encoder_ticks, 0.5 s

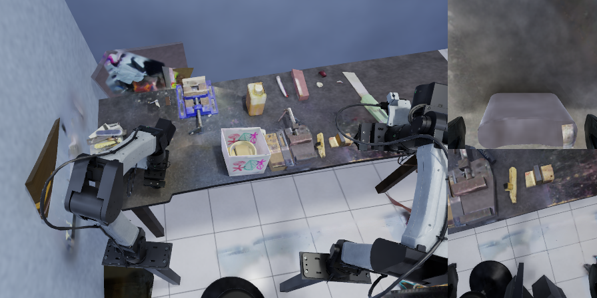R joints -13 77 99 -85 -7 -10, 275 -350 311, 48 3 -88, 0 -100 -3, 98. L joints -11 93 57 -56 -10 -105, 258 287 46, -1 17 -99, 100 6 0, 88. Camera -142 26 927, 51 3 -86, 7 -100 0
1904,2922,3178,1085,1966,1932,98,1919,3106,2694,1410,1937,854,88

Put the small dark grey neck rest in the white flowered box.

1904,2922,3178,1085,1966,1932,98,1919,3117,2694,1413,1937,863,46
